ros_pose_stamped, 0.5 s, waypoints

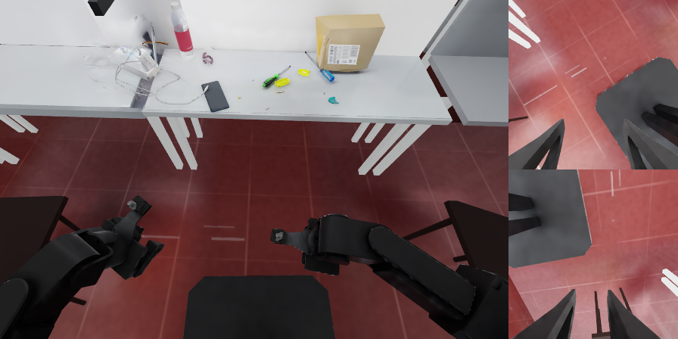R 312 -116 97, 6 1 -100, 98 -20 5, 32. L 331 255 142, 37 -24 -90, -55 -83 -1, 61. Base. Camera 217 26 654, 49 -1 -87, -1 -100 1
right_pose: {position: {x: 0.3124, y: -0.1158, z: 0.0972}, orientation: {x: 0.773, y: 0.634, z: 0.024, w: 0.015}}
right_gripper: {position: 0.0316}
left_pose: {position: {x: 0.3310, y: 0.2546, z: 0.1416}, orientation: {x: 0.932, y: -0.281, z: 0.219, w: 0.062}}
left_gripper: {position: 0.0606}
base: {forward: 0.0000, left: 0.0000, turn_left: 0.000}

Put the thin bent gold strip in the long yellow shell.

right_pose: {position: {x: 0.2756, y: -0.0014, z: 0.0832}, orientation: {x: 0.663, y: 0.749, z: 0.007, w: -0.004}}
right_gripper: {position: 0.0299}
left_pose: {position: {x: 0.3210, y: 0.2547, z: 0.1416}, orientation: {x: 0.932, y: -0.290, z: 0.209, w: 0.065}}
left_gripper: {position: 0.0603}
base: {forward: 0.0000, left: 0.0000, turn_left: 0.001}
